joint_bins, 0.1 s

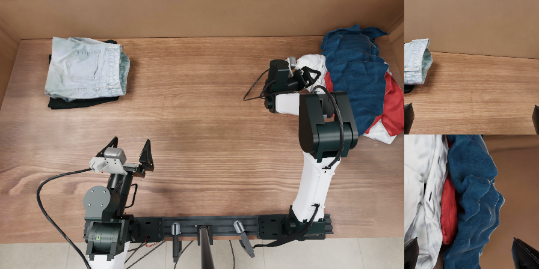R joints 5 133 72 30 67 -53, 501 -376 85, 39 -90 -20, -5 -24 97, 72. L joints -3 1 0 -4 7 -6, 241 221 189, 98 -16 -9, -15 -98 13, 95. Camera 62 27 790, 31 -1 -95, -2 -100 0

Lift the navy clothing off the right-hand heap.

126 134 134 132 131 119 191 128 128 128 128 128 128 255
